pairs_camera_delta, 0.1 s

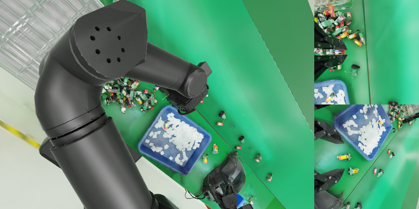R 295 349 928, -31 -79 54, 93 -14 33, 75. L 11 -76 736, -35 -21 91, 60 70 39, 15. Camera 758, 36 21 -91

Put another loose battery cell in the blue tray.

R: position x=+0 y=+0 z=+0 grip=+1 | L: position x=+0 y=+0 z=+0 rotation rx=+0.2 ry=+0.1 rz=-0.1 grip=-15
